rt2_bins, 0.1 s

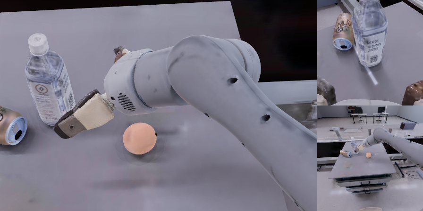R 610 76 114, 39 72 -57, 88 -47 0, 163. Camera 151 -28 662, 61 -2 -79, -4 -100 0

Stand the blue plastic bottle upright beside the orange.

0 130 131 127 128 128 128 0
